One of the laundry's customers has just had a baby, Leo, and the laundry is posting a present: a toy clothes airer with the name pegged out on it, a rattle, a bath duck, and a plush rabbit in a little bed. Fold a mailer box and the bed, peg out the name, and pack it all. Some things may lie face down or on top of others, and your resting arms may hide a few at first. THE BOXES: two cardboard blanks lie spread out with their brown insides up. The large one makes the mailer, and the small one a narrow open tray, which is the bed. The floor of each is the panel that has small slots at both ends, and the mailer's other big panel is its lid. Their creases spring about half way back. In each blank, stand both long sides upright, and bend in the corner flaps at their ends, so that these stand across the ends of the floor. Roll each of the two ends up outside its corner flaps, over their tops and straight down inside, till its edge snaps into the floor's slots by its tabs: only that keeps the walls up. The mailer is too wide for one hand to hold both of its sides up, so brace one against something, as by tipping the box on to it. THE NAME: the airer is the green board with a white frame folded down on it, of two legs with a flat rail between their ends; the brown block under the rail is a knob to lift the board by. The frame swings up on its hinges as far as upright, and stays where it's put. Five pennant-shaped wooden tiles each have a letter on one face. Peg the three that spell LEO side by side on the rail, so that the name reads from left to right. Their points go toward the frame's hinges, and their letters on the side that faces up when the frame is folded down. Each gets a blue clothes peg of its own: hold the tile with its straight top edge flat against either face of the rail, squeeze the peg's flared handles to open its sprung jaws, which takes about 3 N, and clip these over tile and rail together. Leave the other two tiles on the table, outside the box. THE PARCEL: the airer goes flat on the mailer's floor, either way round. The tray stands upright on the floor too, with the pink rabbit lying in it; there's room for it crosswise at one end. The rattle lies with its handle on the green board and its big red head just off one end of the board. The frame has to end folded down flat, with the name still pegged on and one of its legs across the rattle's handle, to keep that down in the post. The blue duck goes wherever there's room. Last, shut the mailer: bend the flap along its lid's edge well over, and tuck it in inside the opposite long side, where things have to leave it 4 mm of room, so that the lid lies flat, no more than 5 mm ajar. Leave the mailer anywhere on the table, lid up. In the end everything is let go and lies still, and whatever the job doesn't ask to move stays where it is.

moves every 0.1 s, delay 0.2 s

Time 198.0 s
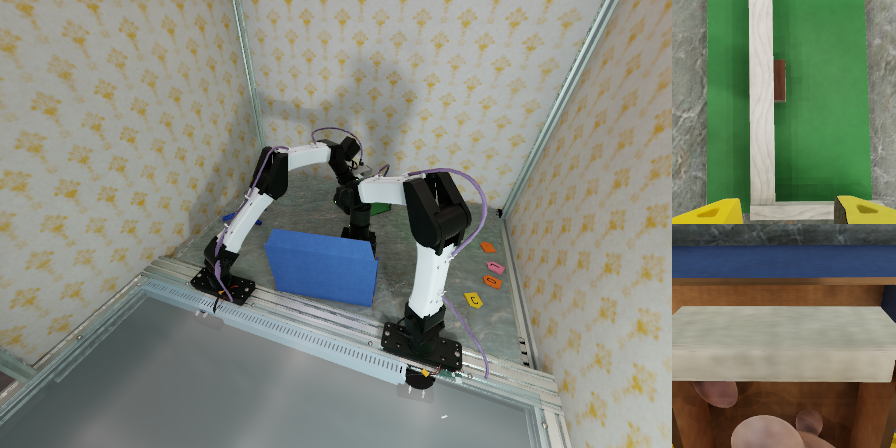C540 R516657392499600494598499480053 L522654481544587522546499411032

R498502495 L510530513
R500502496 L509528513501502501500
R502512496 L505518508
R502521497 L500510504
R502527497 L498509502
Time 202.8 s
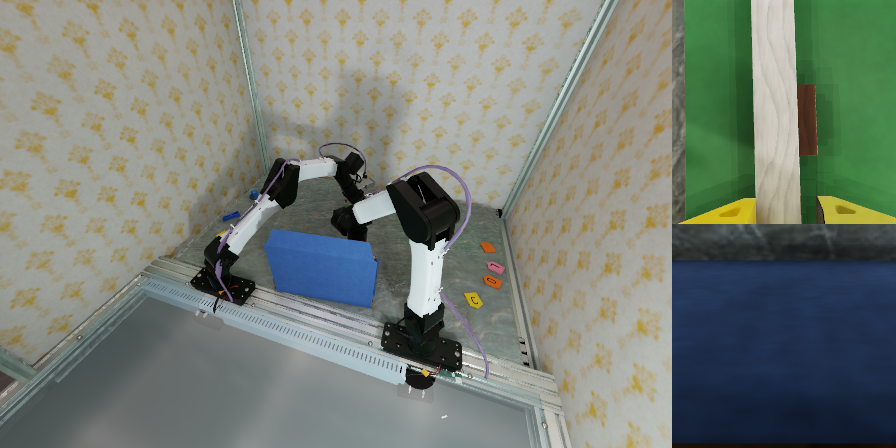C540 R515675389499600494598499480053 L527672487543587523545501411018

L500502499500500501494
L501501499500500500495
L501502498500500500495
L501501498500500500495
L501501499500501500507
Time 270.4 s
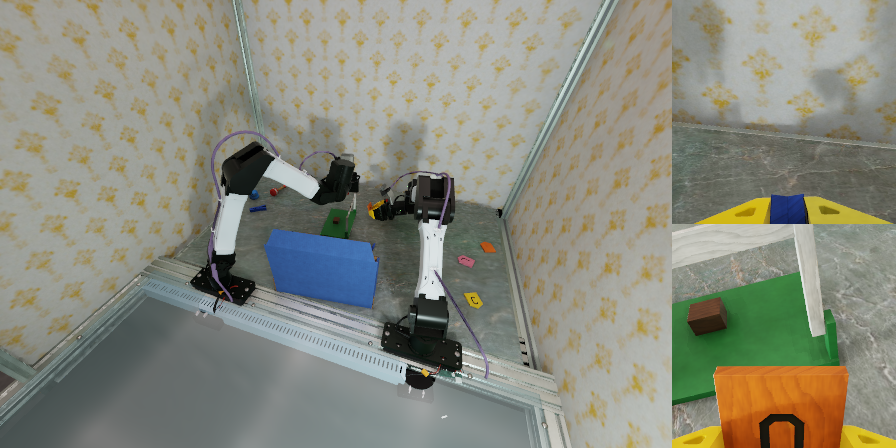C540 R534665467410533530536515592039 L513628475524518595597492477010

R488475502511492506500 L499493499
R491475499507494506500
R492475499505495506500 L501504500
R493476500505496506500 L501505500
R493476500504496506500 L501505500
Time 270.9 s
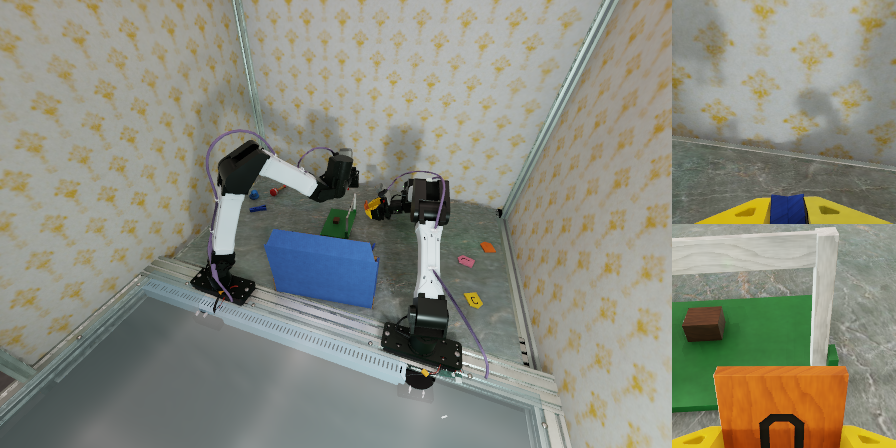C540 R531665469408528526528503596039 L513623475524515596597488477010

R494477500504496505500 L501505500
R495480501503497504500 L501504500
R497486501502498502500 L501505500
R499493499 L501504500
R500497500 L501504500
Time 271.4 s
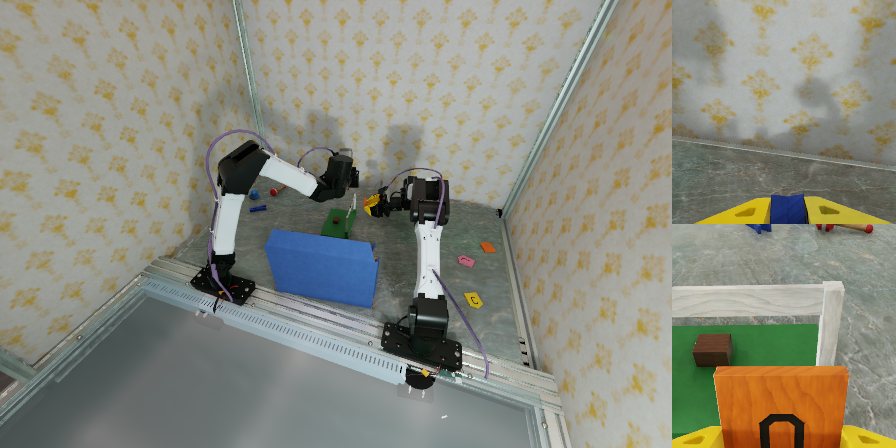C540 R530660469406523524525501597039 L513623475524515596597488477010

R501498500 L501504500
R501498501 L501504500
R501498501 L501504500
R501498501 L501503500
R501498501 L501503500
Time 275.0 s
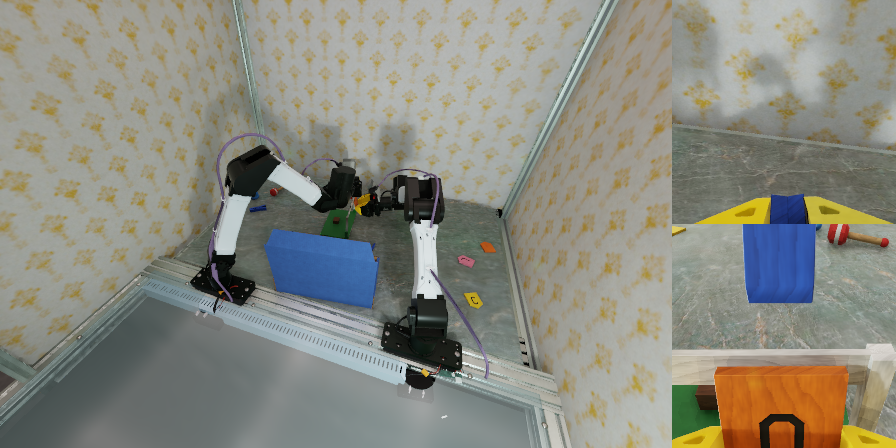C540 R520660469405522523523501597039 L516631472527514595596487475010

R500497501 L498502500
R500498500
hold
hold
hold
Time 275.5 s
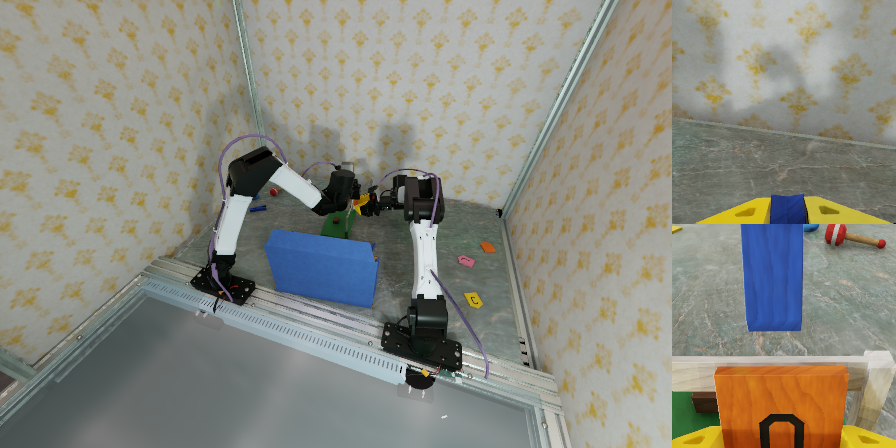C540 R520659470405522523524500597039 L515633472524514596597488477010

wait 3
L503501500
L506502499
L508502499
L509500500
L508495501
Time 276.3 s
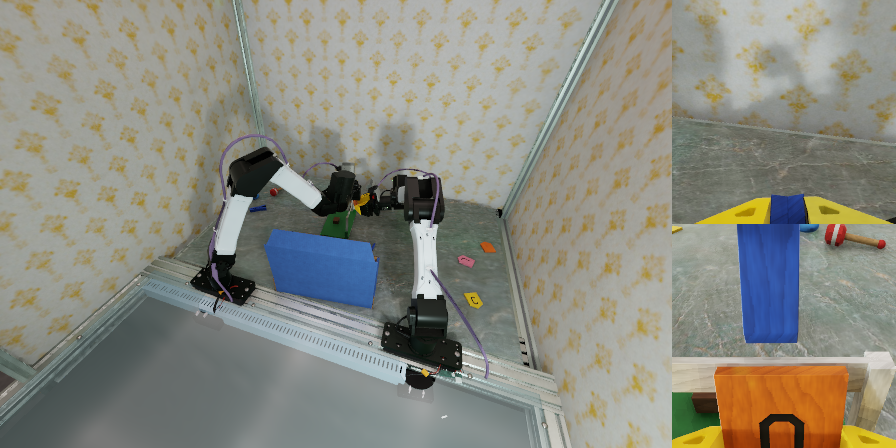C540 R520659470405522523524499597039 L515634472524514596597489477010

L506491503
L505490503
L504490503
L504490503
L504490503
L503492502
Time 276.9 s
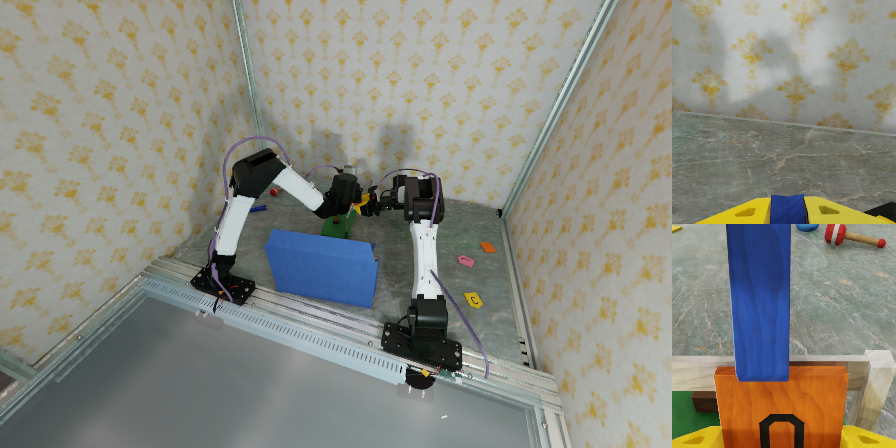C540 R520659470405522523524500597039 L516637471524515596597491477010

L501497501
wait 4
L500502500
L500502501
L500503501
L501508501
L501511500
L501512500
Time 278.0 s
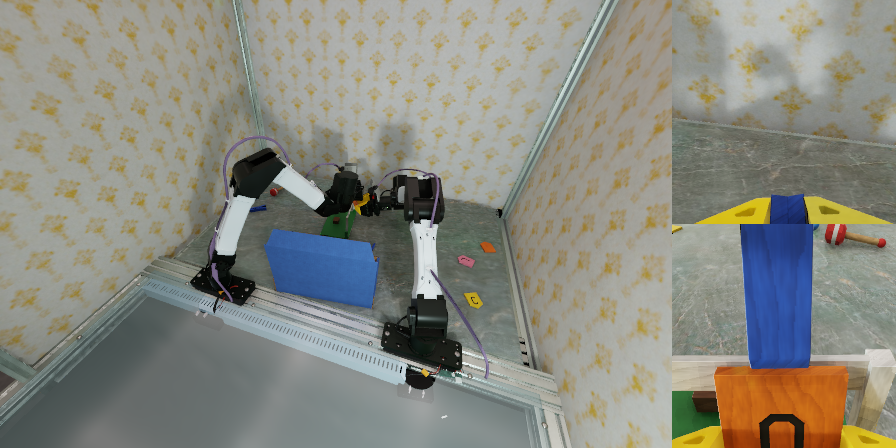C540 R520659470405522523524500597039 L517635472524513596597489477010

L501506500
L501504500
L501503500502500497500
L501505500502500497500
L501506500502500497500
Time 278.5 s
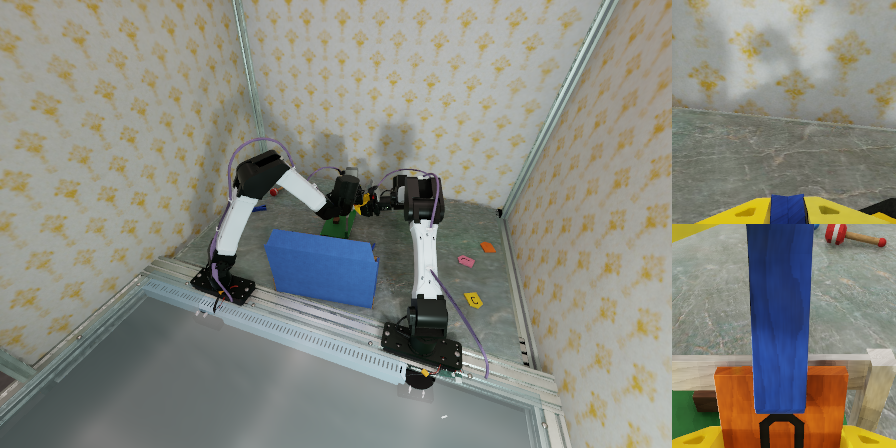C540 R520660470405522523524500597039 L518639472524516596597492477010

L500503499502500497500
L500499499502500497500
L499497499502500497500
L499498499501500497500
L499498498
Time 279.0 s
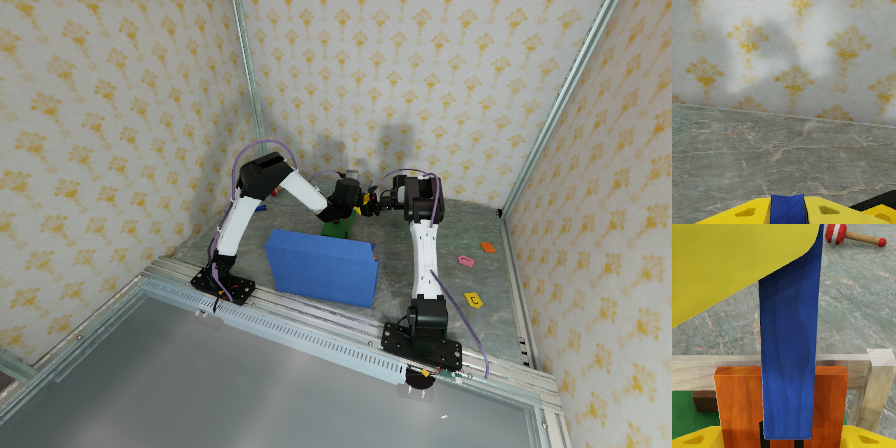C540 R520660470405522523524500597039 L518641472524515596597491477010

L499499498
L499499498
L499500498
L498502499
L498503499
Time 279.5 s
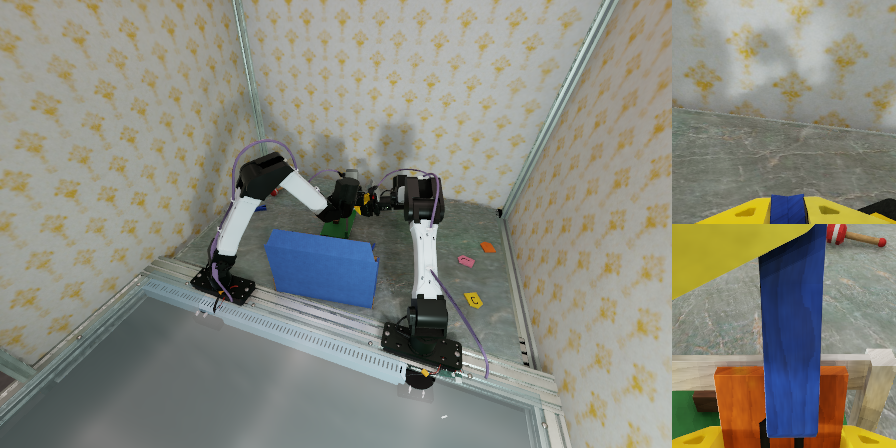C540 R520660470405522523524500597039 L518640472524513596597489477010

L498503499
L499502499
hold
hold
hold
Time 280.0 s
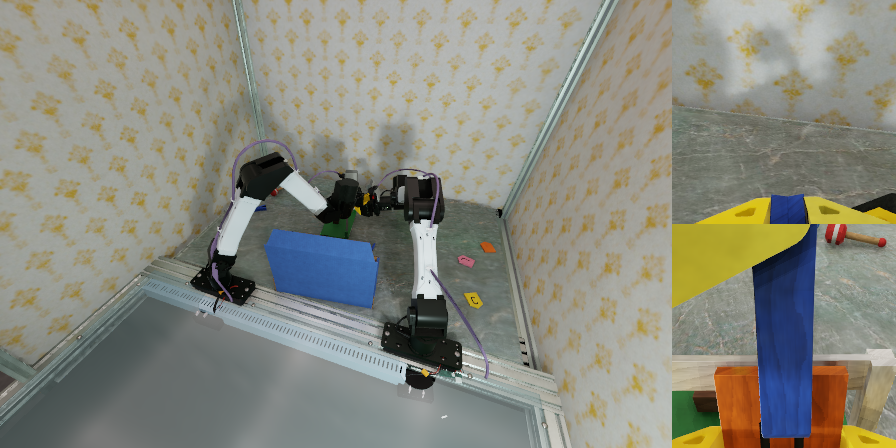C540 R520660470405522523524500597039 L518641472524513596597489477010

L500500500500501500534
L500499500500501500534
L500499500500501500519
L501498500
L501498500
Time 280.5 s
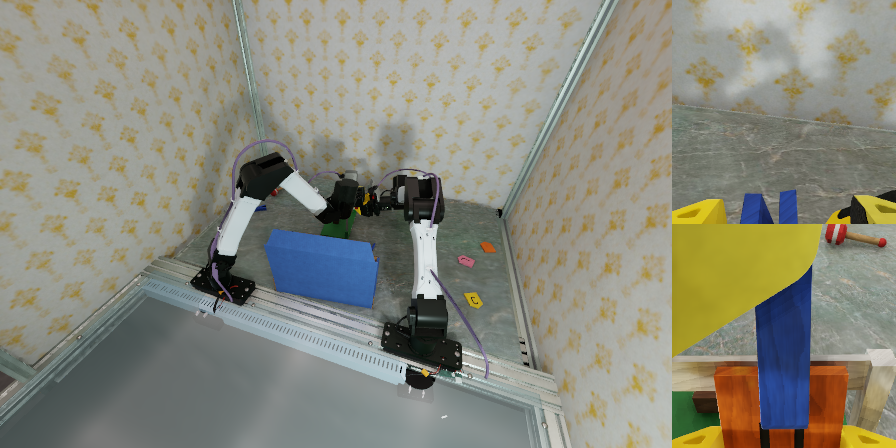C540 R520659470405522523524500597039 L518641472524514596597489477043

L501498500
L501498500
L501498500
R500500500500500499514 L501498500
R500500500500500499510
R500500500501500499505
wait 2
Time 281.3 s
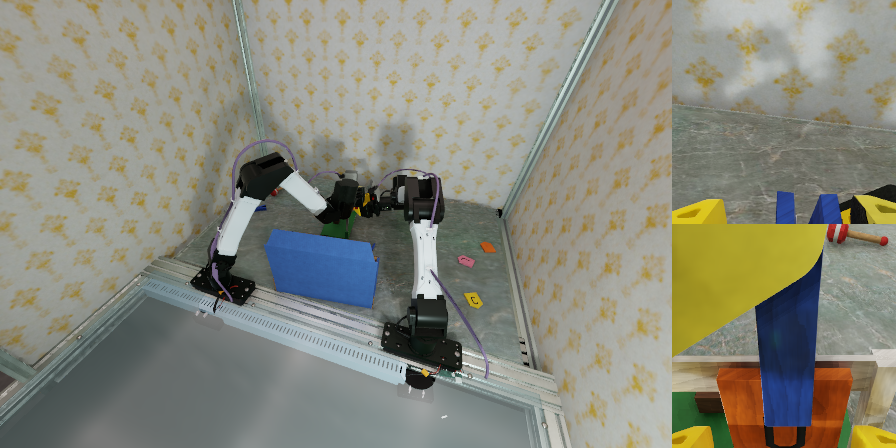C540 R520660469405523523524501597050 L518642472524514596597489477044

hold
hold
hold
R508497499 L498494493
R514496498 L496491487
R518494497 L495488483
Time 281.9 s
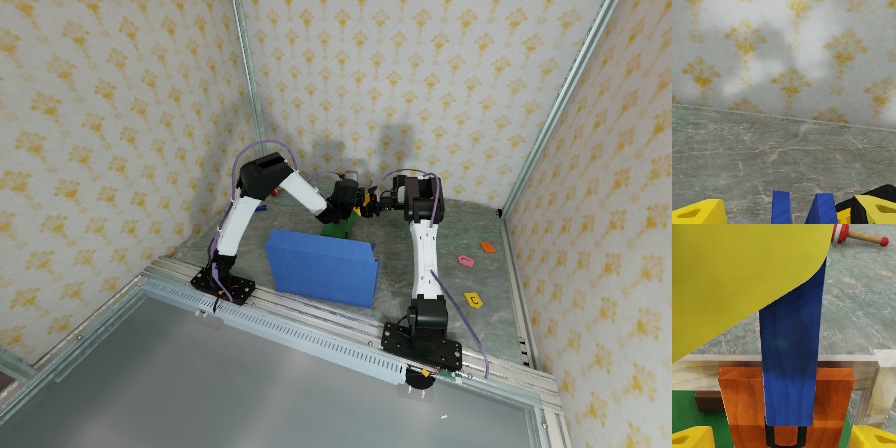C540 R520660469405523523523500597050 L518642472525514596597489477044

R515492499 L497485486
R517491499 L496484489
R516491499 L493488491501496500500
R514491498 L491491491501496500500
R513491498 L492492491500496500500
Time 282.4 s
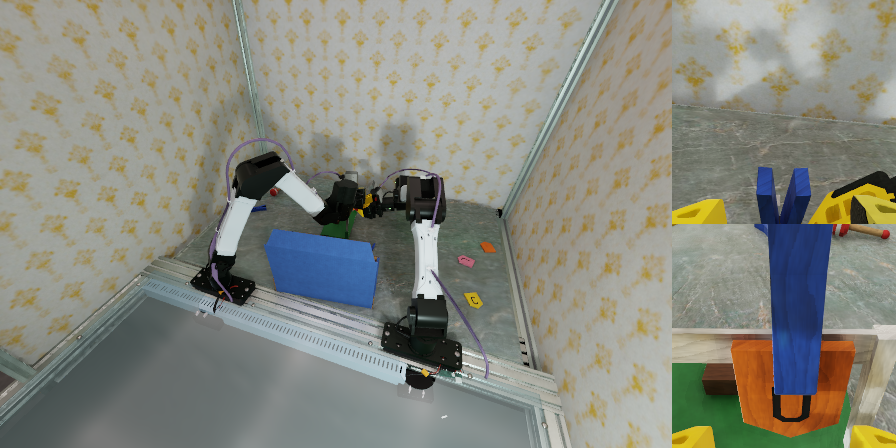C540 R522660468406524523523500597050 L518640467528514595596489473044

R513491498 L492491491500496500500
R513491498 L492490492500496500500
R513491498 L492491492500496501500
R510493498 L492495494500496501500
R508494499 L493497497500496502500
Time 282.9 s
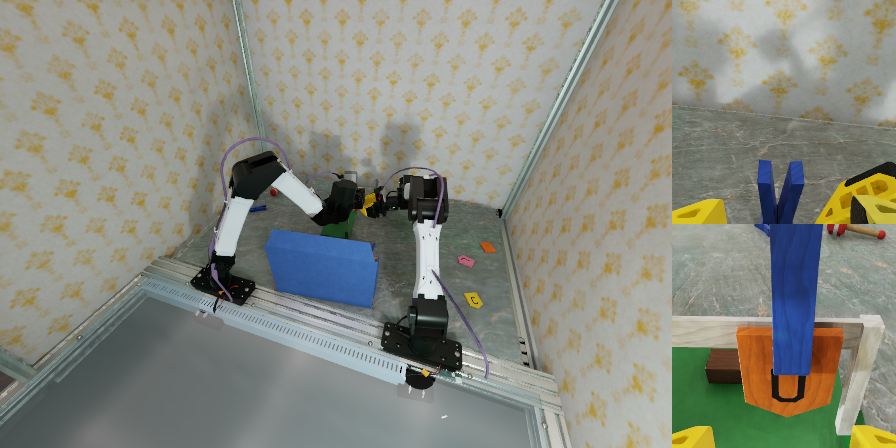C540 R526659467406525523523498597050 L518637463528513595596488473044

R506494500 L493499499500496502500
R505494501 L493498499500496502500
R505494501 L493498499500496502500
R505495500 L494498499500496502500
R505496500 L495498499500497501500
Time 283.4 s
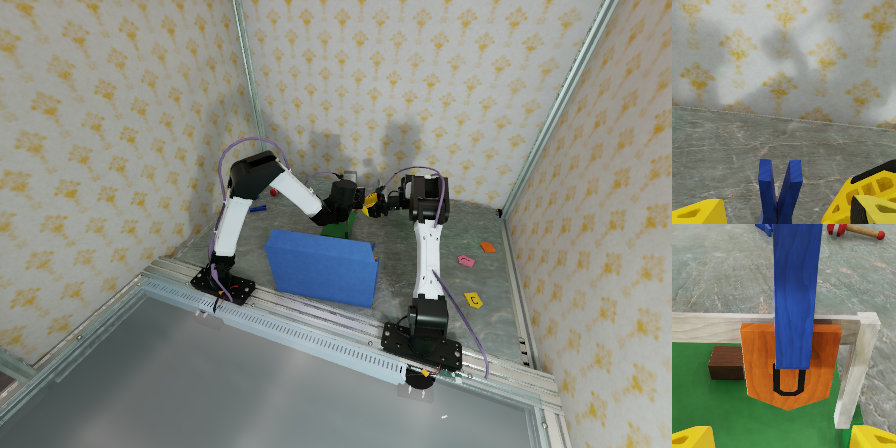C540 R527658467406525523523498597050 L517637463528513595596488474044

R504498500 L496499499
R502498500 L498499500
hold
hold
hold
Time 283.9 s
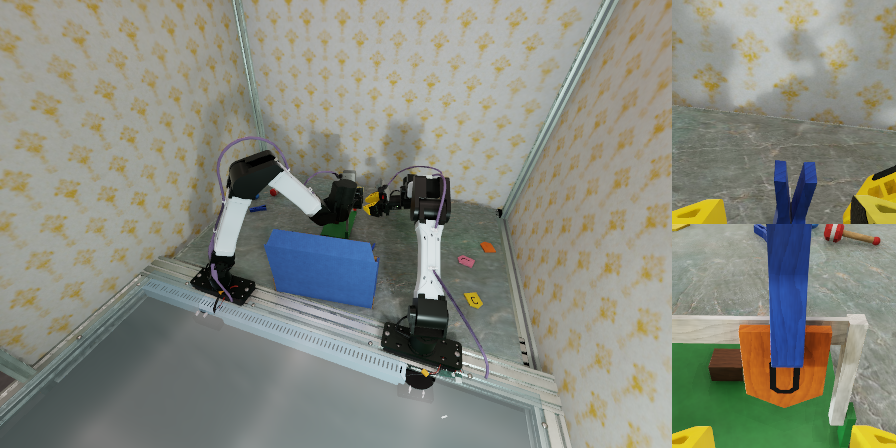C540 R529657467405523523523499597050 L516636462524513596597490477044

hold
hold
R501501498494502498500 L485497495496499497500
R503502496488504497500 L470494490492498494500
R506502492480506494500 L448493485486496491506
R510502489474509491500 L436493484483495488506
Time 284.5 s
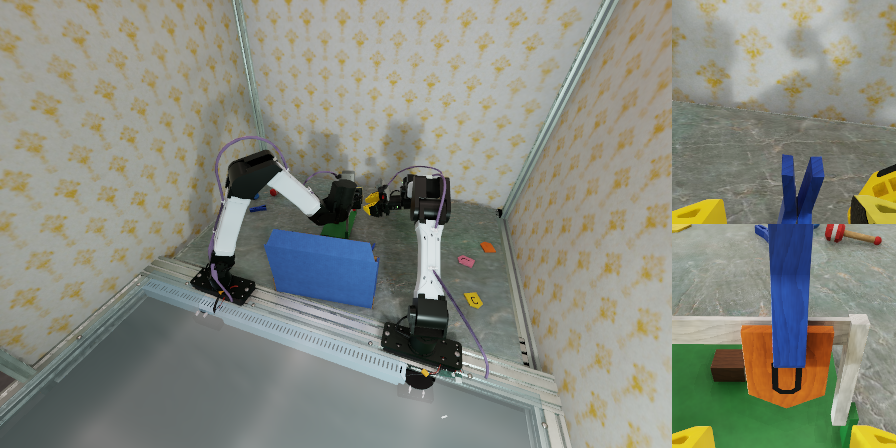C540 R529657467405523522523501597050 L513636461524515596597489478044

R514501484468512486500 L429505485479494488507
R517500478464515483500 L425519488475493490500
R518500473461518480500 L425532492471492493506
R519502469459521478500 L424540491468492496500
R518510463457524476500 L424544491465492498506
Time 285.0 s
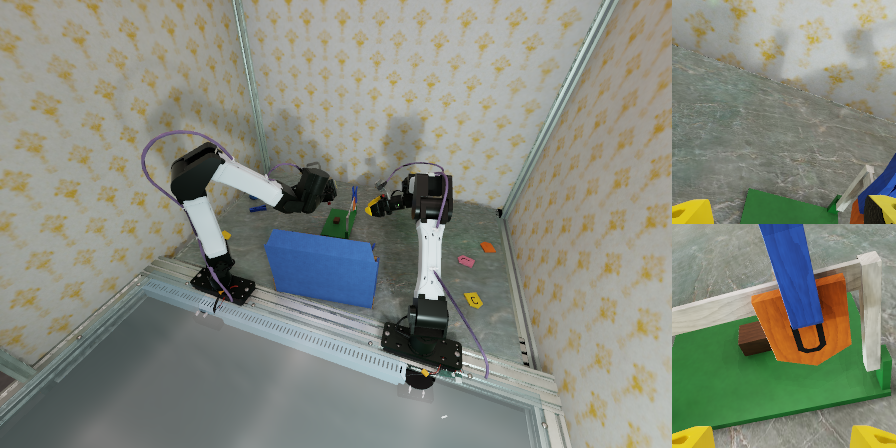C540 R531658462410539522533527591050 L486629455520528594594468490054

R517517461457527475500 L424546489462492500500
R515520459458529473500 L425547485460491500506
R513519460460530472500 L426548481458490501500
R508516460463531470500 L428548476458489501500
R507515460465532469500 L430545473458487500500
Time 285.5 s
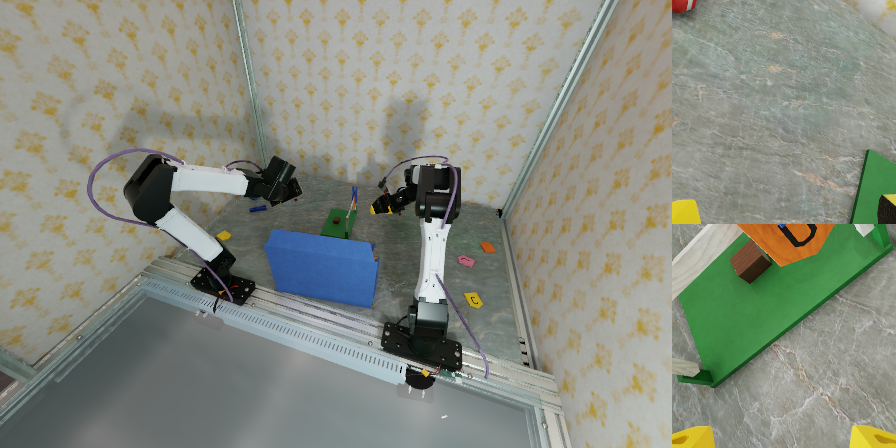C540 R537656451430568519564549560050 L453637455507559580591462520063

R507515458466533468500 L433538473461485498500
R508515458468534467500 L436531475464484496500
R508517458470533467495 L438529478468485496500
R507516458473532468495 L439532480468486496500
R508515461477529470500 L445531482472488495500
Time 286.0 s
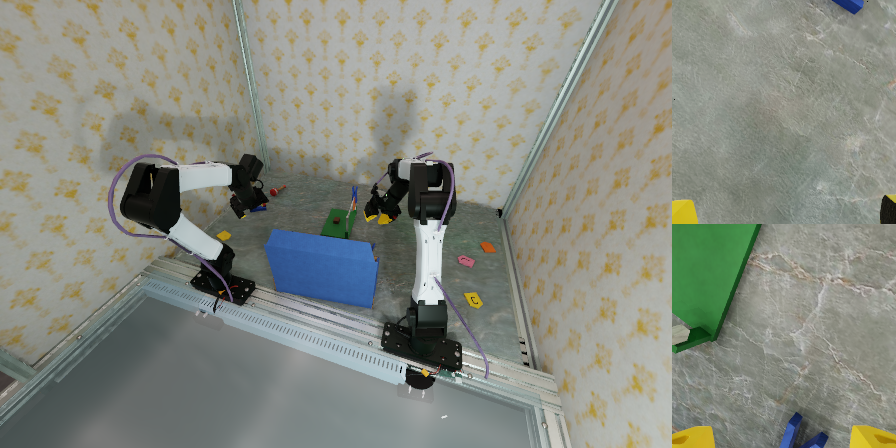C540 R534658441456589508588542522050 L424650448491586550580477555064

R508513465480527471500 L450528485475490494500
R510512470484523474500 L462521489482494493500
R510511474487520476500 L470517491485496493500
R512510482491514481500 L486510495490500494500
R514509488493510485500 L496505498494503495500
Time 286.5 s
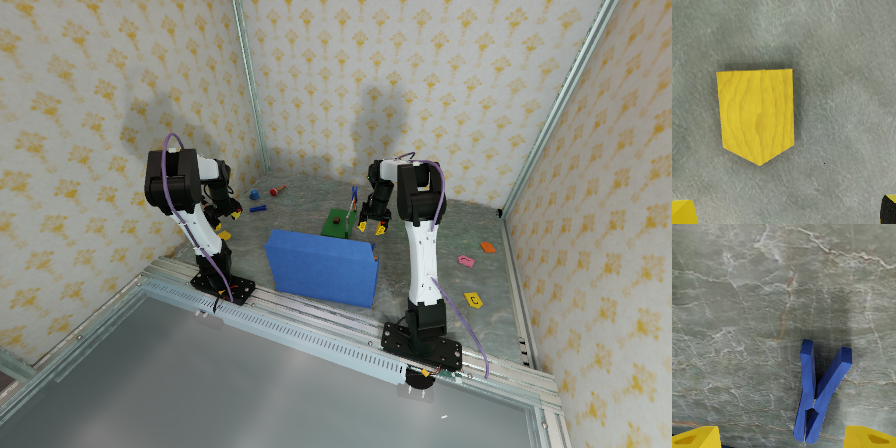C540 R530662429482598491597516484045 L396663442485598515560497580064

R514509491495506488500 L503502500496504495500
R514509493496504489500 L503502499496503495500
R513509494496503490500 L503502499496502495500
R512509494496502490500 L502502499496501496500
R510508494497502491500 L502502499497501497500
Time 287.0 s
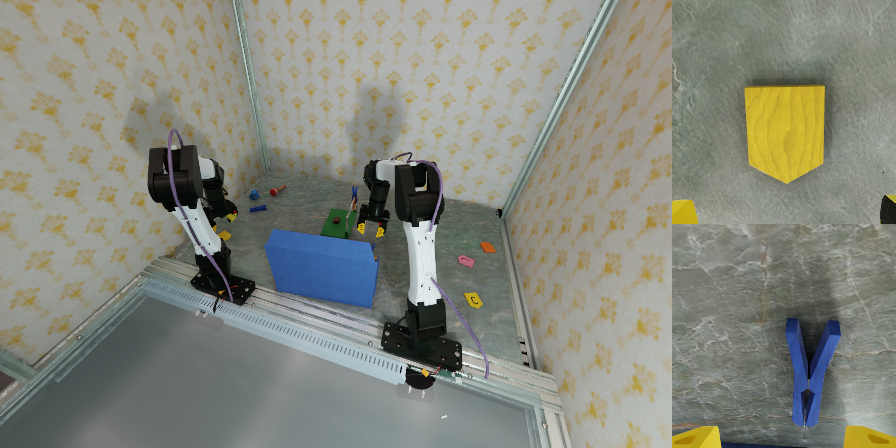C540 R530662427488599488597509475045 L393664441486598511560499580064

R508508496497501493500 L502502499497501498500
R505507497498500495500 L501501498
R503506497498499498500
R501503498
R500501498
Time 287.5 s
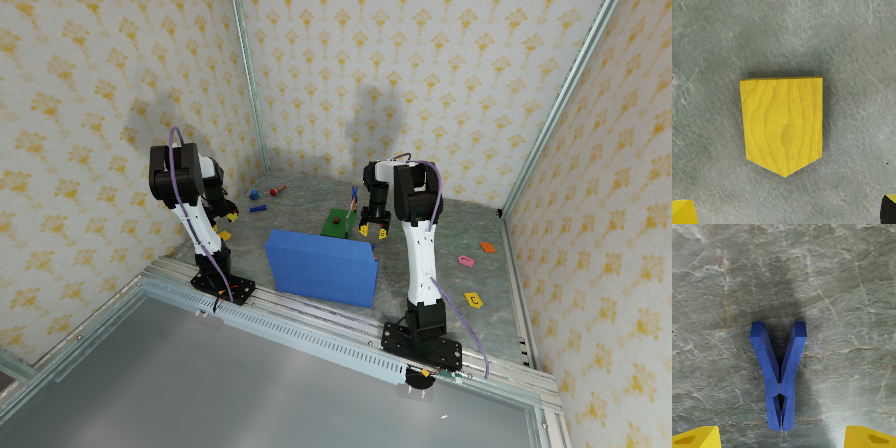C540 R533663426496599486596500473045 L394665441490599508561500579064

R499501498
R499501498
R499501498
hold
hold
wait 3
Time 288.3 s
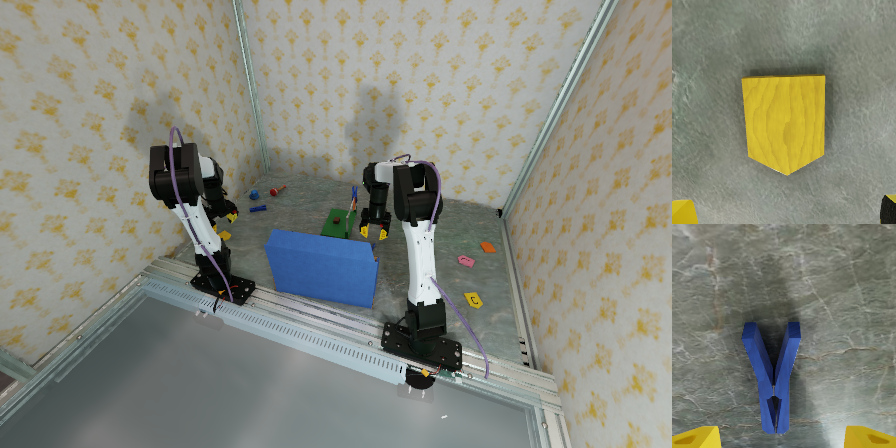C540 R533664425497599485596499473045 L394665441490599508561500579064

hold
R498509503501500500513 L499510501499500498500
R498517504501499500513 L498519502498500497500
R498517505501499501507 L498518502499500497500
R498520510 L499519504500501497500
R498520512503500501500 L500518504501501497500
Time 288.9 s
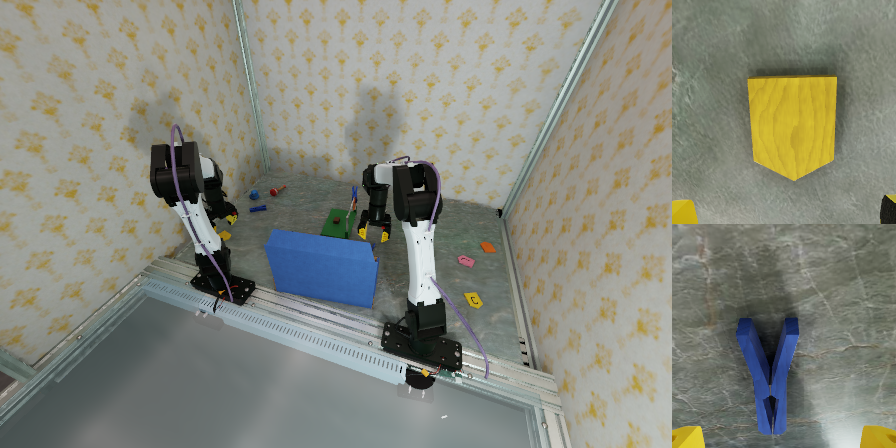C540 R533666424497599483597499474057 L393667440491600504560502580064

R498520512503500501500 L501521501500501496500
R498518511503500501500 L501520499499501497500
R498513510503500501500 L502516498
R498509510503500501500 L503513497
R499510509503500501500 L503513496
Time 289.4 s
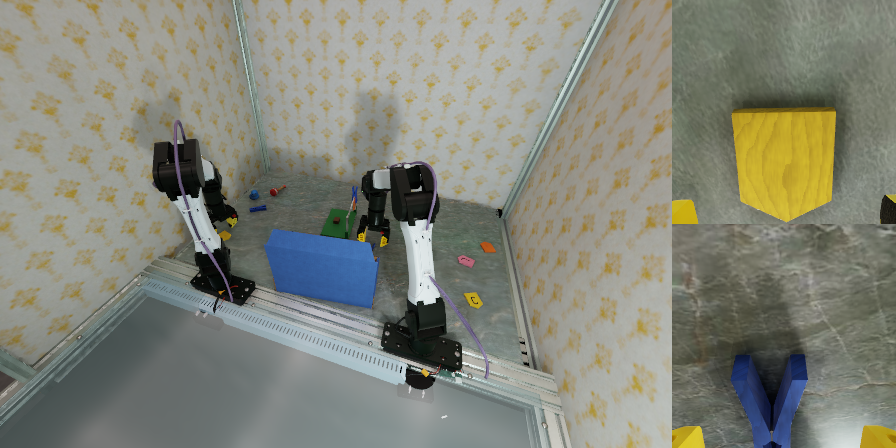C540 R533672424497598482597498474057 L392672442494600504560501580064

R499512508503500501500 L503515495
R499512507 L503515495
R499512507 L503515495
R499513508 L503515495
R499511508 L503514495
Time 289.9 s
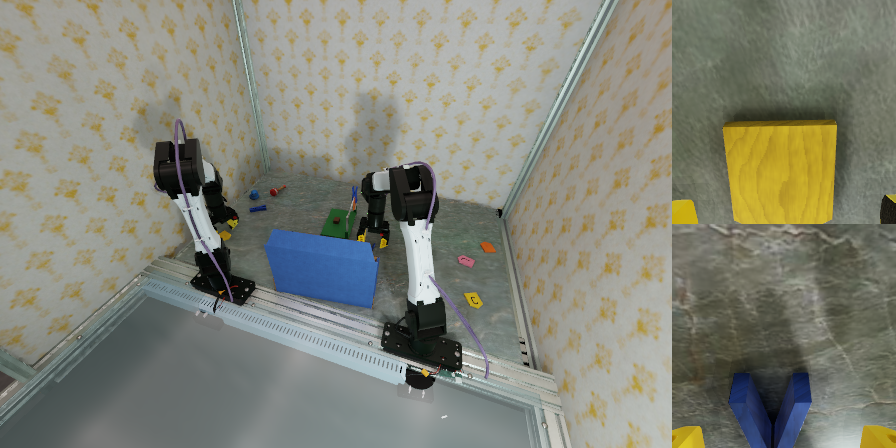C540 R533674425497598483597499475057 L392674443494600504560501580064

R499510508 L503512495
R499507508 L503510495
R499506508 L503509495
R499505507 L503509494
R499505507 L504509493
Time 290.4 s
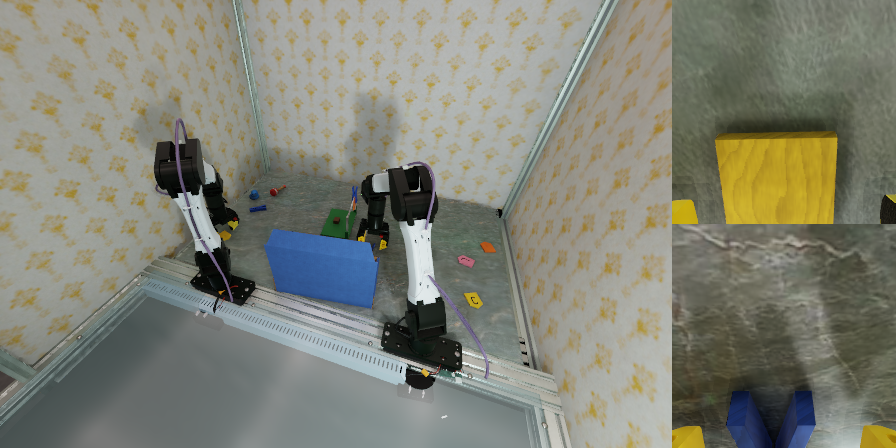C540 R533676425497599483597499475057 L392676443494600505560500580064

R499504506 L503507494
R500503505 L502503498
R500501503
R500500502
R500500502
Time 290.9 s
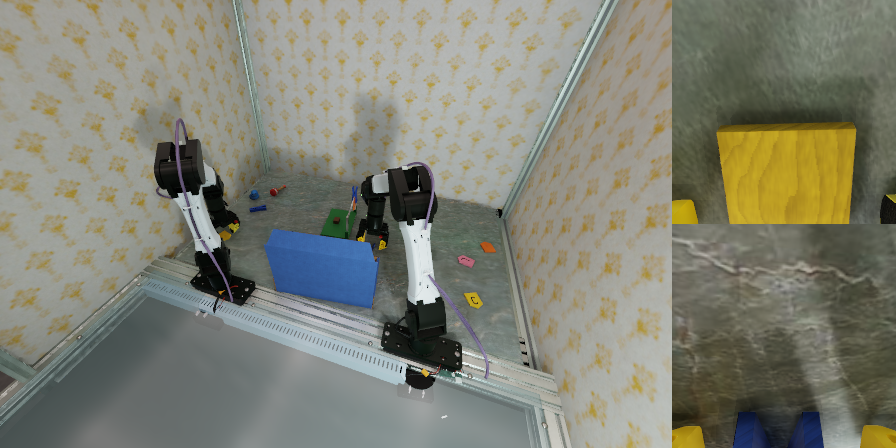C540 R533677426497599485597499475057 L393678441495600503561501579064

R500500502
R500500502
R500500502
R500500502
R500500502
R500500502
R499500502
R499500502
R500500502501500500495 L500501500500500499495
R500500502501500500495 L500501500500500499495
R500500501500500500492 L500500499500500500492
R500500501500500500492 L499500499500500500492
R500500500500500500492 L499500499500500500492
R500500500500500500492 L499500499500500500492
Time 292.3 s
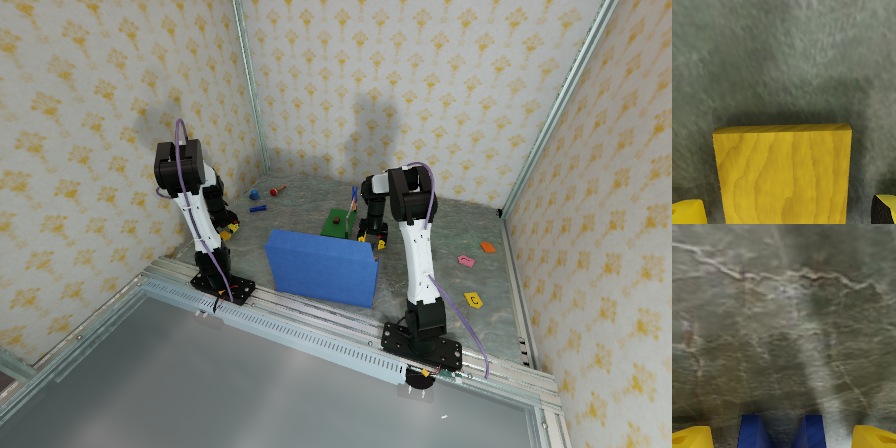C540 R533677427496599485597500475049 L393678441495600504561500579056

R500500499500500500492 L499500499500500500492
R500500499499500500492 L500500499500500500492
R500500499499500500492 L500500499500499500492
R500500498499500500492 L500500499500499500492
R500500498499500500492 L500500499500499500492
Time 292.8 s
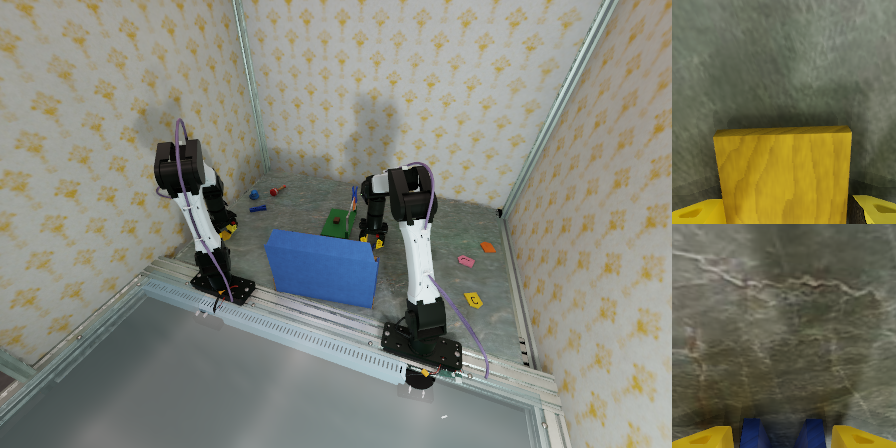C540 R533677427497599486597500475034 L393678441495600504561500579041

R500500498499500500492 L500500499500499500492
R501500498499500500492 L500500499500499500495
R501500498499500500492 L500500499500500500506
R500500498499500500492
R500500498499500499492
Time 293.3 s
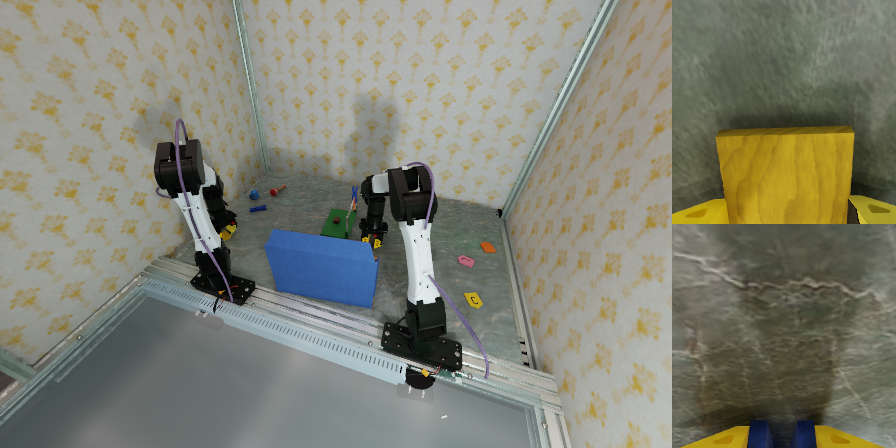C540 R533677427497599486597500475020 L393678441495600504561500579039

R500500498499500499493
R501500498499500500494
R501500498499500500495
R500500498499500500495
R500500498499500500495
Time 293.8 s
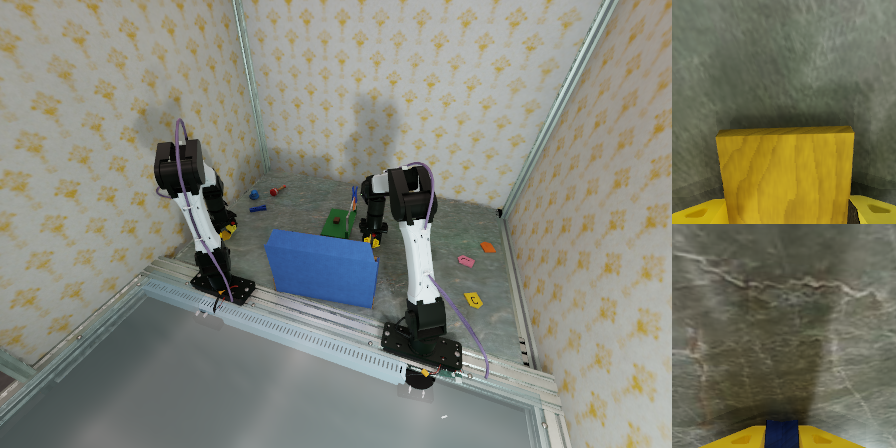C540 R533677427496599486597500475011 L393678441495600504561500579039

R500500498499500500495
R501500499499500500506
hold
hold
hold
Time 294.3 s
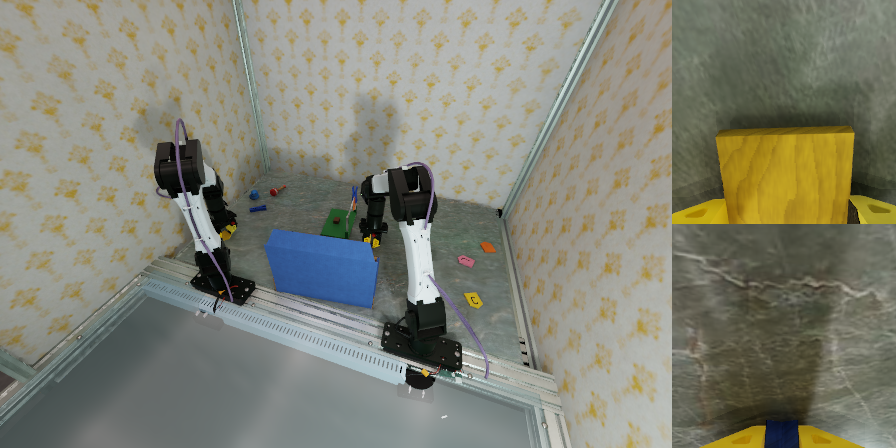C540 R533677427496599486597500475011 L393678441495600504561500579039

hold
hold
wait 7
R500484501503499500500 L505485501502503498500
R501468503505499500500 L510470504504505497500
R503450512517495501500 L529460510510516492500
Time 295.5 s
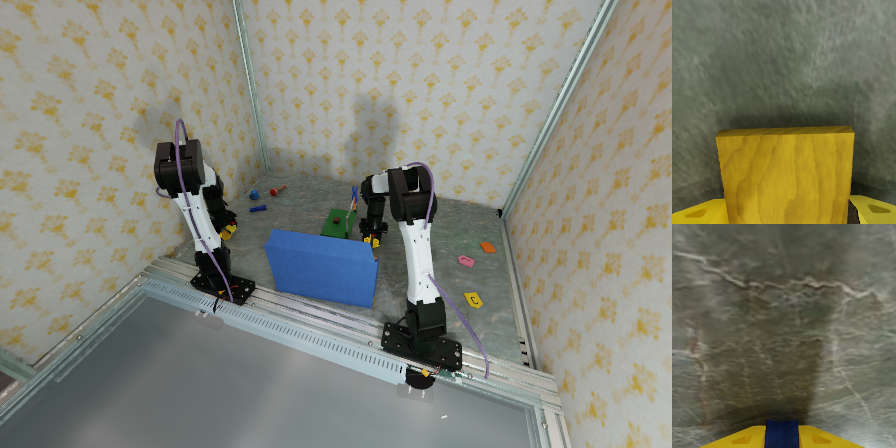C540 R533677427497599485597500475011 L393678442495600504561500579039

R503434524530491502500 L545453517517527488500
R502426532542487505500 L558455522522535485500
R502429538548484506500 L564459522523539483500
R501443539549482506500 L566466519524539482500
R500454540549481506500 L567472517525540482500
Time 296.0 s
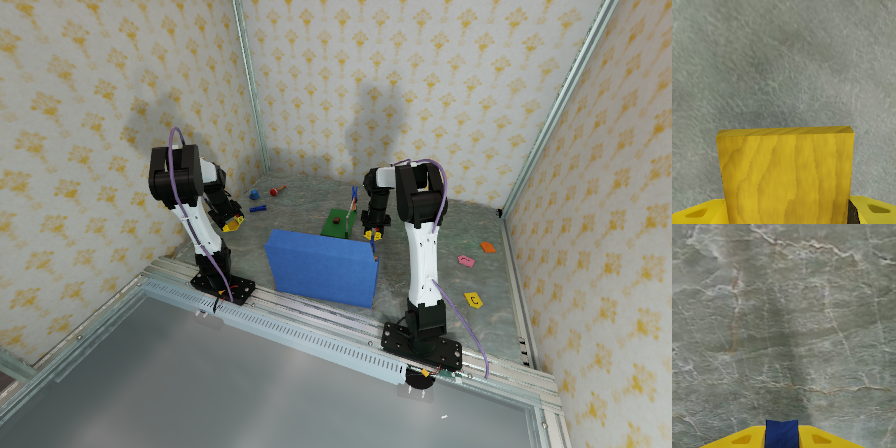C540 R533665427494600501599506485011 L405666445508598521576480562039

R496458538548480507500 L567476518527540482500
R492454538549480508500 L567475523531540481500
R489450538549480508500 L566475527534539480500
R487447536549481508500 L566474528536539479500
R486448533547482507500 L567474528537538479500
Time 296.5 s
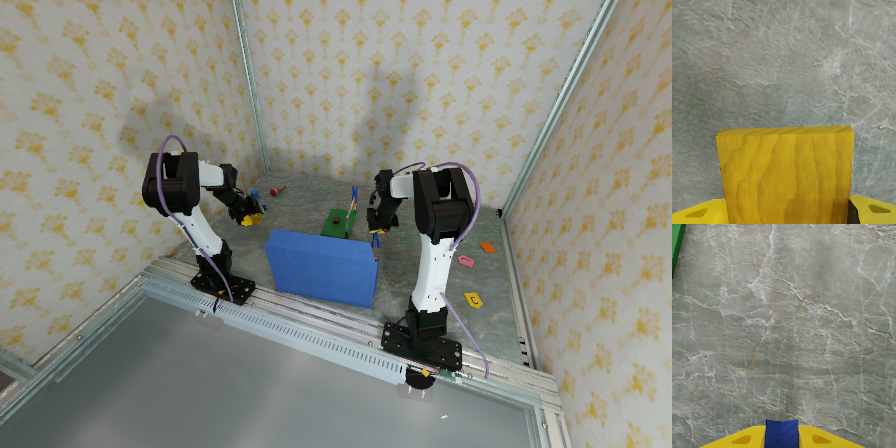C540 R535660429483592535598514511011 L428662448541585531587452516039

R485448529546484506500 L568476526537538479500
R485448526544485504500 L568474524538538478500
R485448523543487503500 L568471523540538478500
R486446521541489503500 L568470521541539478500
R487446519539490503500 L568469518542539478500
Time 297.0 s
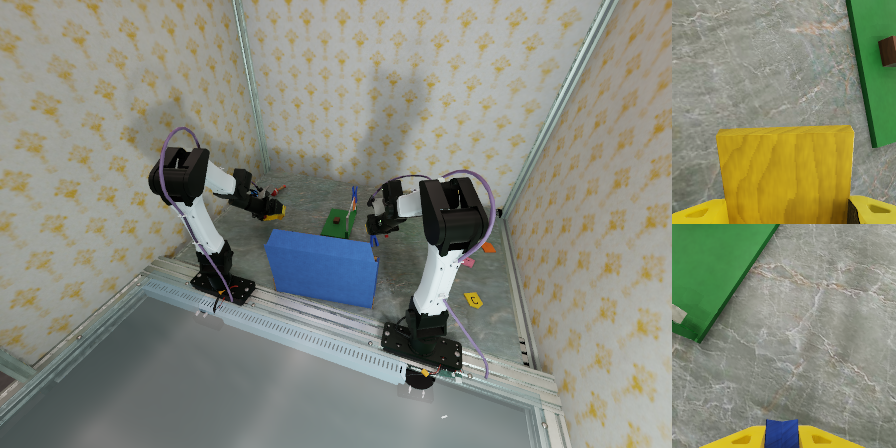C540 R532659431470577557594512533011 L450661454573561531568437463039

R489446519533493503500 L568469518543539478500
R491446520529495504500 L570465521546538477500
R493447519525497504500 L572467522548538477500
R494451516522497504500 L572473518547537478500
R495454513520498504500 L567481513544535479500
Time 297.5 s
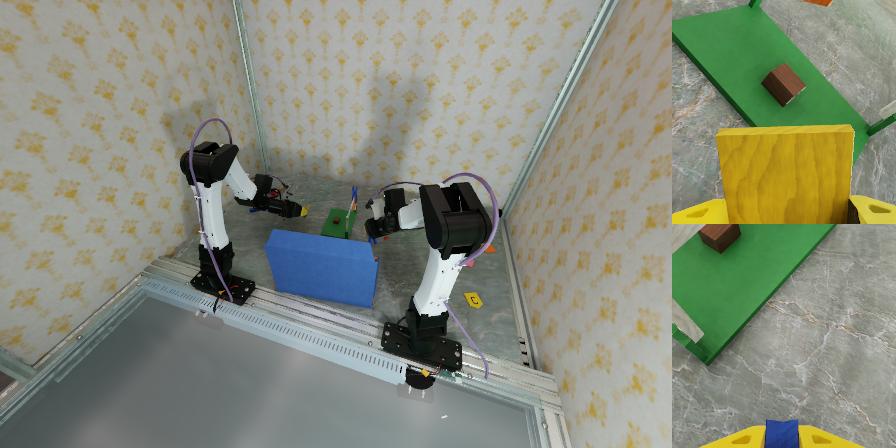C540 R530658432466566567591505542011 L474661458593535510529446421039

R495455512519498504500 L562487509541532480500
R495458512518498503500 L551490504535526483500
R496466512515499503500 L543493501530522485500
R498478510511499502500 L527490499522515488500
R499488507507500501500 L517489499515510491500
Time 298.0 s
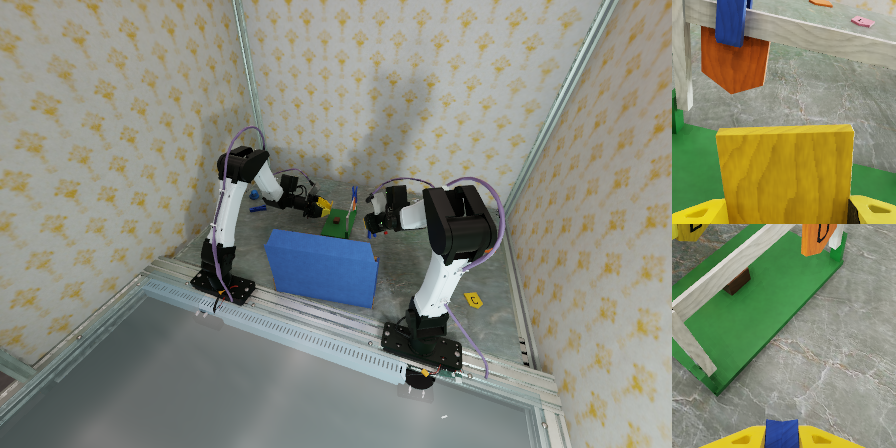C540 R529650434463558573590502544011 L496662463597517485488482402039

R499493504504500500500 L510488499511507494500
R500495503 L509489500509506495500
R501497502 L509490501507505495500
R501498501 L509490501505504496500
L507493500504504497500
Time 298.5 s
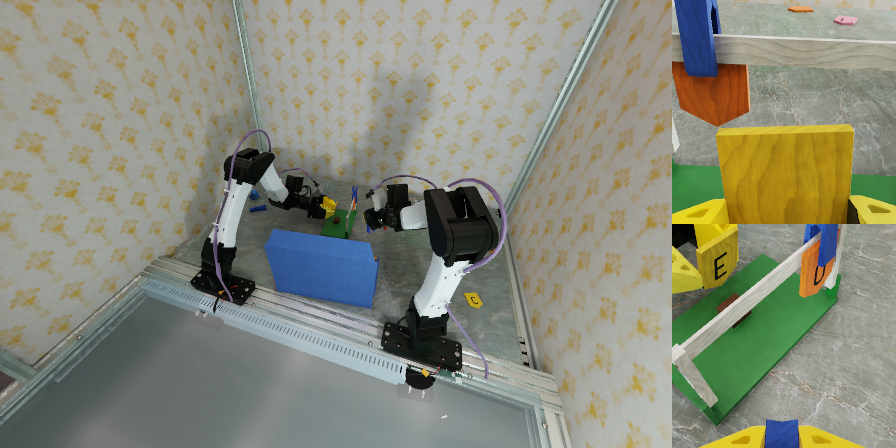C540 R528646436462552576589500545011 L500662463597514479480495402039

L505496499502503498500
L502499499
hold
hold
hold
